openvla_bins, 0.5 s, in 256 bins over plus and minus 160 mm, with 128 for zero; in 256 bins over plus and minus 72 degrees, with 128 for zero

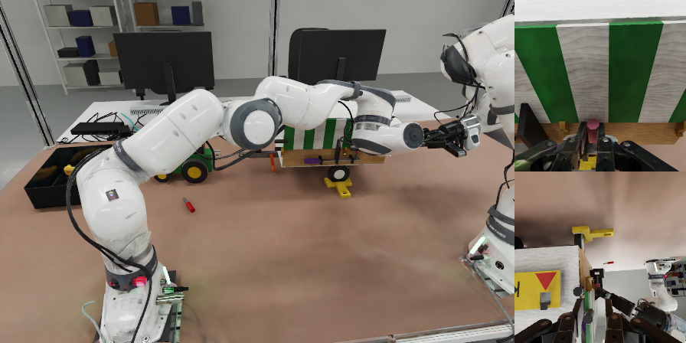R 609 -108 1159, -95 30 9, 8 50 -86, 25. L 390 -88 1145, -8 1 100, 100 -3 8, 13. Camera 723, 1 -85 -53

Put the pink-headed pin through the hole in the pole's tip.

128 128 128 128 128 128 76 128 129 128 128 128 128 0
